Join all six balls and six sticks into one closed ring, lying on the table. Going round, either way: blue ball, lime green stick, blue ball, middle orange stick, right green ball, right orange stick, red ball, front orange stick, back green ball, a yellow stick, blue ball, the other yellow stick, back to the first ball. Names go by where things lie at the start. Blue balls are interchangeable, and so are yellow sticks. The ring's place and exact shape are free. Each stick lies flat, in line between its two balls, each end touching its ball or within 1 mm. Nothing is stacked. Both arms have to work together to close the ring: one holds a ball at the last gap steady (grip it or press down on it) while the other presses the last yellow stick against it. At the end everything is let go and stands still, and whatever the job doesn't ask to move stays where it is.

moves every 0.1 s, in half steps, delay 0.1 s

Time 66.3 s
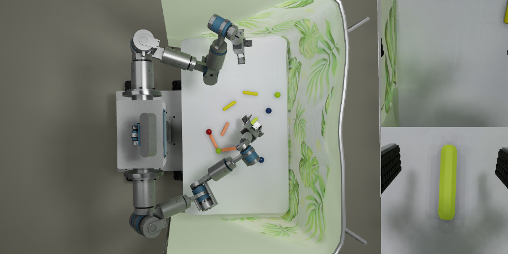C589 R602984261534588532569500428074e520931179 L574919344528596502504501400092e533900310

R491520489500502500462
R489524485500502500472
R489522485500500500492
R492520487
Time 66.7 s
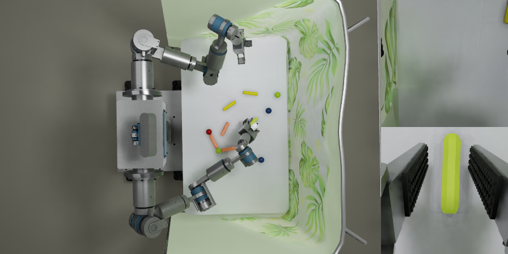C589 R600988259534588533569500428034e518933177 L574919344528596502504501400092e533900310

R494522491
R496526495
R496528495
R498518496
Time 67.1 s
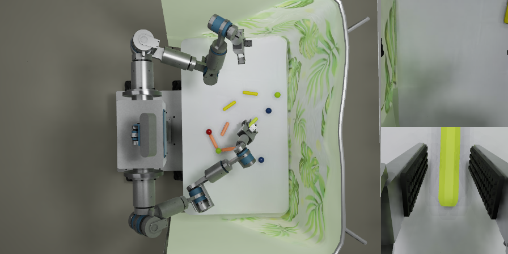C589 R599992258534588533569500428034e517936176 L574919344528596502504501400092e533900310

R499516497
R500520500e504502488
R498518499e505502486
R501512498
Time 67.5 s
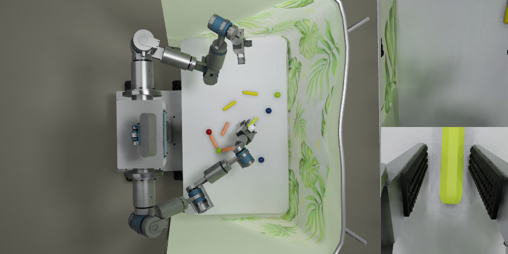C589 R599997258534588533570500428034e516937174 L574919344528596502504501400092e533900310

R500506500500502500477
R500502500500502500477
R500500500500500500485
R500500500500500500494
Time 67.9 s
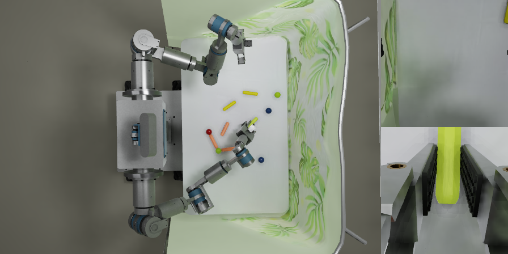C589 R599997258534588533569500428018e516936174 L574919344528596502504501400092e533900310

R500500500500500500494
R500500500500500500494
R500478500500500500504
R500456500
R503442499
R501438498
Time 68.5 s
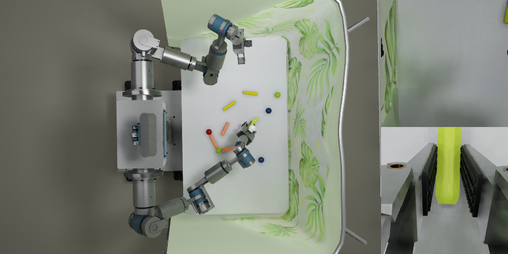C589 R599991257534588532569499427018e518935174 L574919344528596502504501400092e533900310

R500464500
R502490501
hold
hold
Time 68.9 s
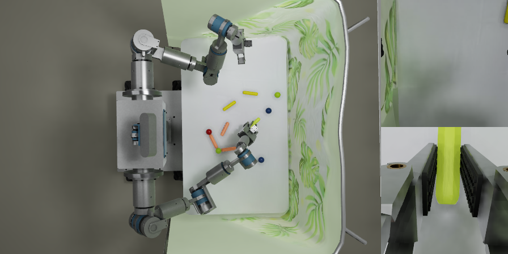C589 R600985257535588532569499427018e520933174 L574919344528596502504501400092e533900310

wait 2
R497500498500498500500e498502499
R492502494499492502500e497504498
R488502489498486503500e495504497
R484502484498480503500e493506495
R479504478498474503500e489510495
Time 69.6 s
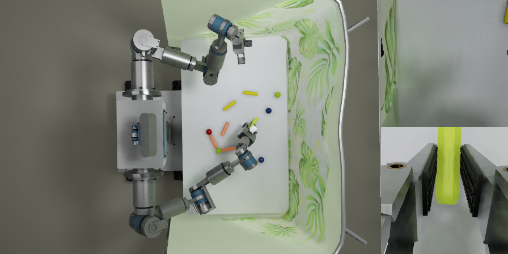C589 R597986256530589534576499435018e519934174 L574919344528596502504501400092e533900310

R475504473498472503500e487512494
R472502471499470502500e489512492
R472502471501466503500e489512492
R471502468502466501500e490510493
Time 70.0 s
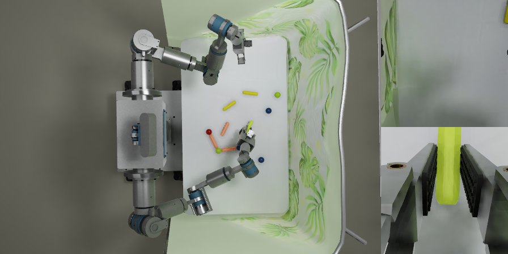C589 R591986250520590539590499456018e516936173 L574919344528596502504501400092e533900310

R473500469504468501500e489510492
R473500472504468501500e490508493
R477498474504472501500e492506494
R480498479506478499500e492508494
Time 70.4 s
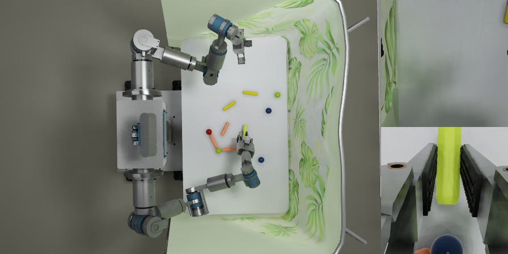C589 R586986244510589545598500479018e514938171 L574919344528596502504501400092e533900310

R485500483504484498500e492506494
R491500489503492499500e495504497
R498500496e500500500
hold
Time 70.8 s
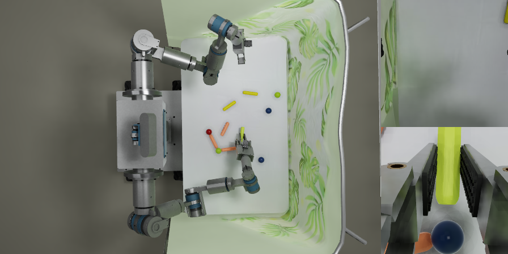C589 R584986242507588548599500486018e513939171 L574919344528596502504501400092e533900310

hold
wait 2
R501510498
R499518497
R499522497
